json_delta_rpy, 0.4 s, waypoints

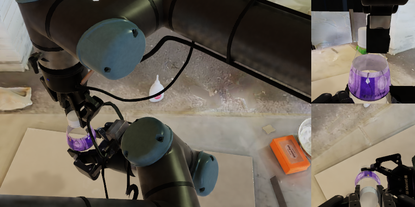R 385 128 212, 1 0 -100, -57 -82 -1, 33. L 381 134 118, 45 80 -40, 87 -50 0, 60. Camera -11 -12 748, 63 -3 -78, -1 -100 3

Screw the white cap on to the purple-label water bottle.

{"right": {"position": {"x": -2.4, "y": 0.7, "z": -0.8}, "rotation": {"roll": 0.1, "pitch": 0.1, "yaw": -14.9}, "grip": 0.00}, "left": {"position": {"x": 0.2, "y": -0.7, "z": 0.2}, "rotation": {"roll": -0.4, "pitch": 0.2, "yaw": -0.3}, "grip": 0.24}}
